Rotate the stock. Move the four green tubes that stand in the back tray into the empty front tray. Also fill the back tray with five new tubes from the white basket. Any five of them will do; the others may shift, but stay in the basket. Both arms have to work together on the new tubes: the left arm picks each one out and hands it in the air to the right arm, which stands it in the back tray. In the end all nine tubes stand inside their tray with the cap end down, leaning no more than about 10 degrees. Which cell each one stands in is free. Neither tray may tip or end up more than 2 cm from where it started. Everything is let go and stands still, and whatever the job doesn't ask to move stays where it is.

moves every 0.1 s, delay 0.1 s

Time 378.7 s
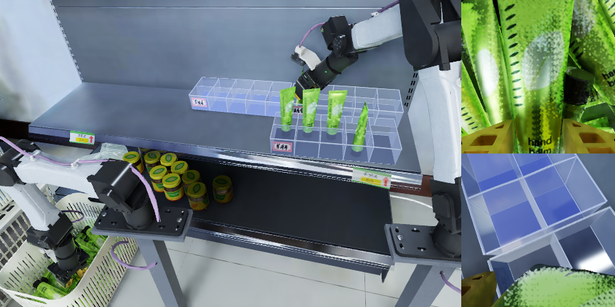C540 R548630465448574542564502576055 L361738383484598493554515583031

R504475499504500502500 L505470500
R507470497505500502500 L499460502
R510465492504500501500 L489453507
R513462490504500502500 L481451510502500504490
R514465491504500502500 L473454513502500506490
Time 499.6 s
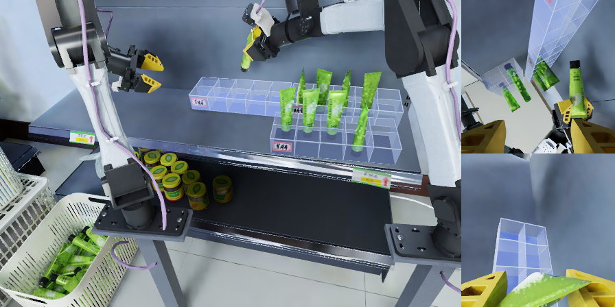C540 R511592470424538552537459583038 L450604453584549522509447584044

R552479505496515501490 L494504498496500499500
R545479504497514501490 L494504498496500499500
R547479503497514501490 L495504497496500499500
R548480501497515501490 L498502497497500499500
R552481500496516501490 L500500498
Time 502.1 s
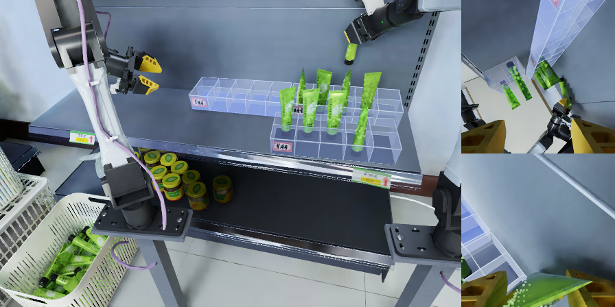C540 R583589470465551578584480550038 L448605452585549520509450586044

R550498474495519503490
R546504471493518503490
R533505474493514503490
R527510475492512503490
R523512476492511503490
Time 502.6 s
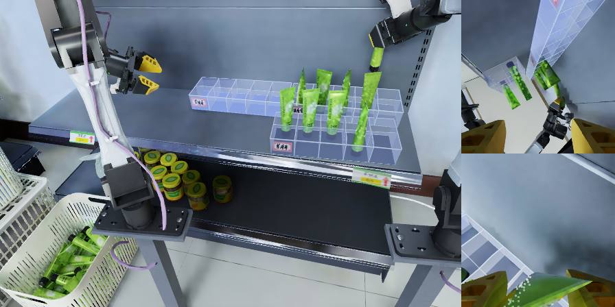C540 R600593464477557579592487536038 L448605452585549520509450586044

R520513475492510503490
R518510476493509503490
R514505478495508502490
R512501479496507502490
R510499480497507502490
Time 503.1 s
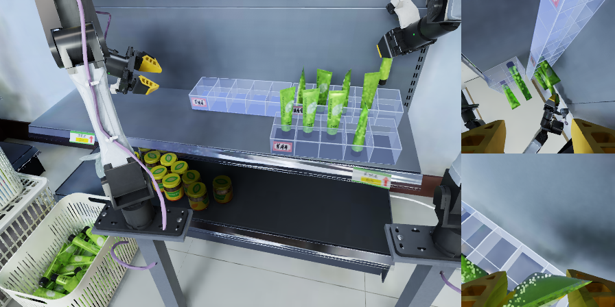C540 R604599460479562575595493532038 L448605452585549520509450586044

R510498480497507502490
R509498480497506502490
R509498480496506502490
R509499479496506502490
R508500478496506502490
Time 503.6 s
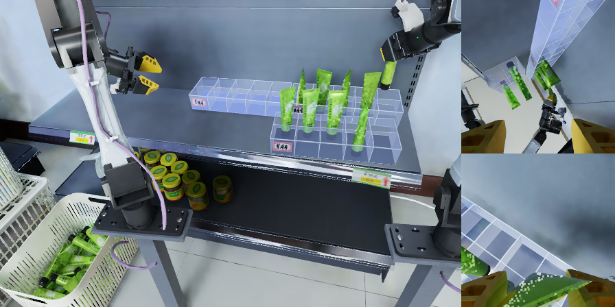C540 R606601457481565574596496529038 L448605452585549520509450586044

R507499479497505502490
R506499481497505502490
R505499481497505502490
R504500481496505502490
R504501480496504502490
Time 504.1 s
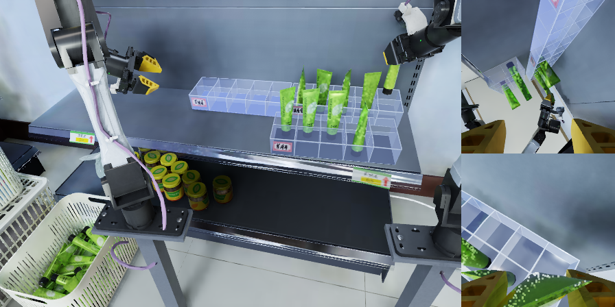C540 R607603454481567572596499527038 L448605452585549520509450586044

R505499483497504502490
R505497484498504501490
R503495485499504501490
R502495486499503501490
R502495486499503501490
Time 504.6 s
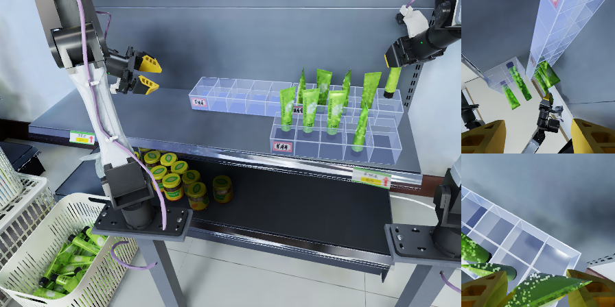C540 R608605453481568571597500525038 L448605452585549520509450586044

R502494487
R503494489
R503497494
R502501497
R501504499
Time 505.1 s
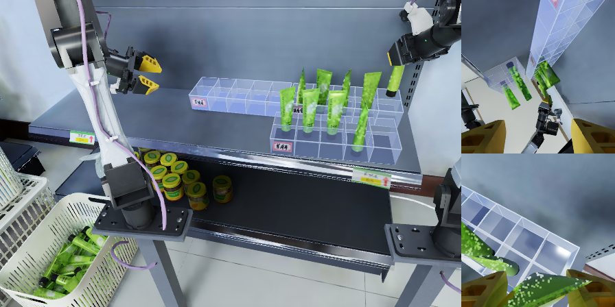C540 R608602450482568571597501523038 L448605452585549520509450586044

R501503499
R501502500
hold
hold
hold
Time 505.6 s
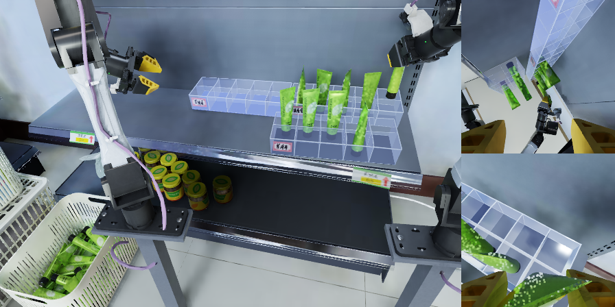C540 R608603449482569570597501523038 L448605452585549520509450586044

hold
R501515501498500499490
R500529500497500499490
R500537501496500498490
R500533505497500498490
R501527510
R500523511
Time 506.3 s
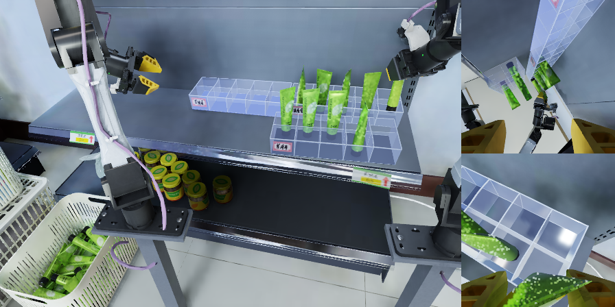C540 R608613446484573566598503521038 L448605452585549520509450586044

R499521510503498499490
R499519510503498499490
R499516510503498499490
R498514510503498499490
R498513510503498499490
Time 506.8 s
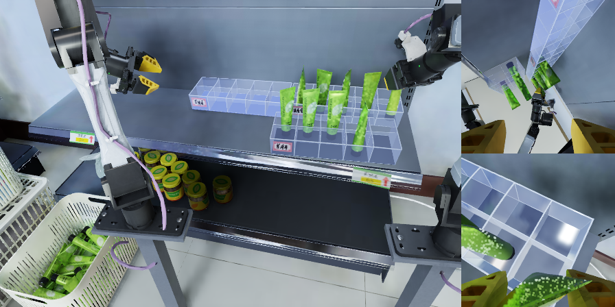C540 R609619447484574566598502521038 L448605452585549520509450586044

R498514510502498499490
R498514509
R497512508
R497510507
R497507508
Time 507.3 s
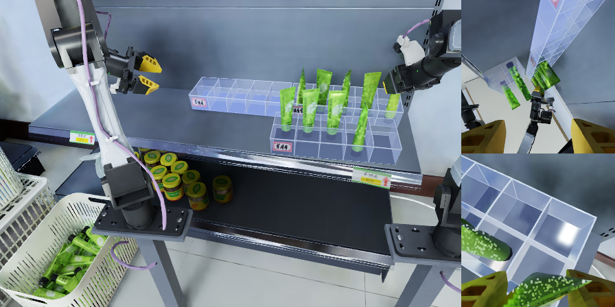C540 R609622447484573566598502521038 L448605452585549520509450586044

R498506508
R498507507
R498507507
R499506506
R498503504
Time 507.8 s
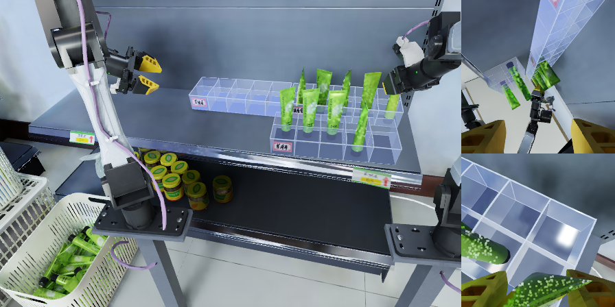C540 R609623448484573567598502521038 L448605452585549520509450586044

R498503501
R498503500
R498503499
R498503499
R498503498
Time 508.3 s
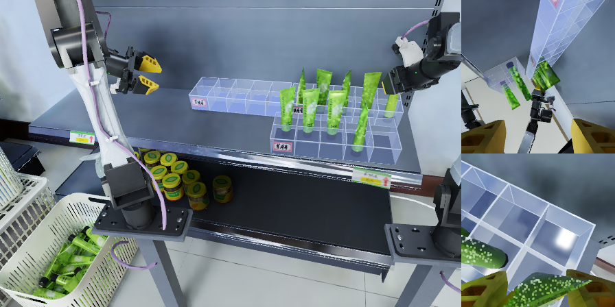C540 R609623449484572568598500522038 L448605452585549520509450586044

R498502498
R498502498
R499502498
R499502498
R499502498
R499502498
R499502498
R499502498
R499502499
R499502499
R499502499499500501518
R499501499499500501518
R499501499499500501517
R501496500
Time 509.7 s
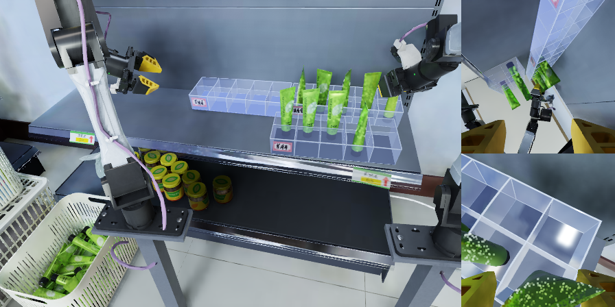C540 R608625448484574566597502523055 L448605452585549520509450586044

R502491503504500500500
R502491503504500500500
R503483502505500499500
R502476501507500499500
R503467496508500498500
R504460490508500498500
R506462481505500499500
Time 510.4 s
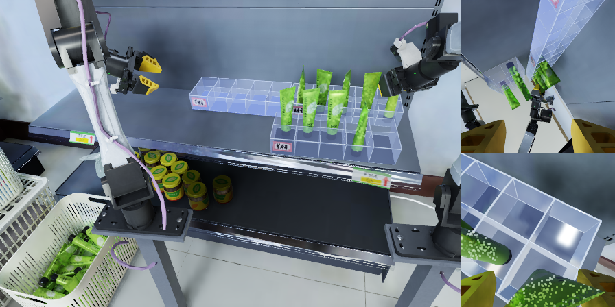C540 R608622448484572567597501523055 L448605452585549520509450586044

R508470473
R509475470498500501500
R507476469495499501500
R504469473496498501500
R503458478498498500500
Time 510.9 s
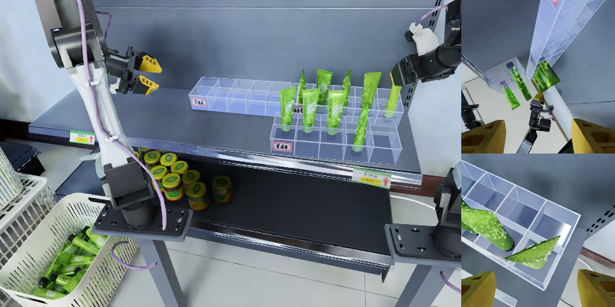C540 R611611440485572568598501521055 L448605452585549520509450586044

R503452484
R502454486
R501469489
R500482491
R501488494
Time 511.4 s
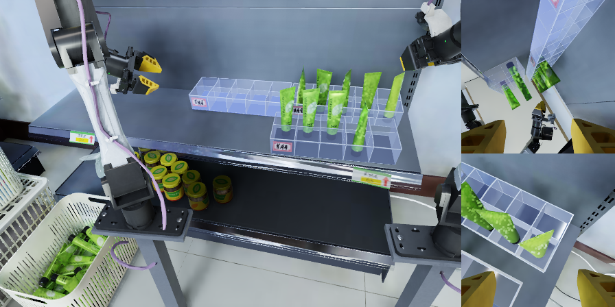C540 R611600436484573566598502522055 L448605452585549520509450586044

R502488496
R502486498503499499500
R502485499504499499500
R502486500504499499500
R501488500503499499500
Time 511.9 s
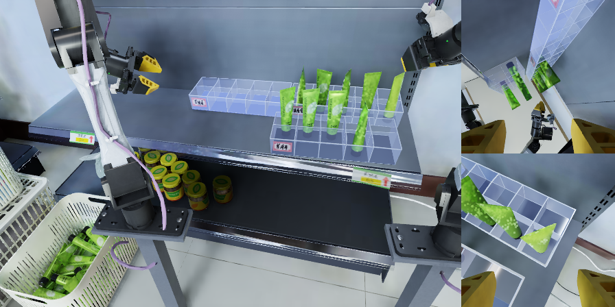C540 R612599435483574566598502522055 L448605452585549520509450586044

R500493500
hold
R500502499
hold
hold
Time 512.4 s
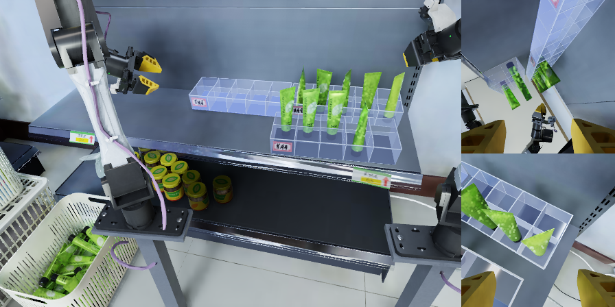C540 R612596435483572567597501523055 L448605452585549520509450586044

hold
hold
hold
hold
hold
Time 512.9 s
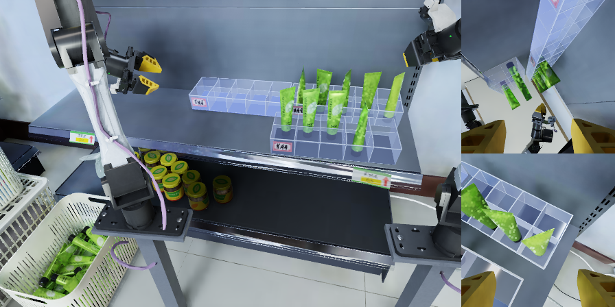C540 R612596435483572567597501523055 L448605452585549520509450586044

hold
hold
hold
hold
hold
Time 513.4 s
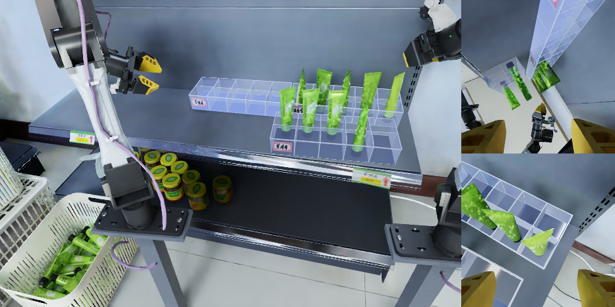C540 R612596435483572567597501523055 L448605452585549520509450586044

done
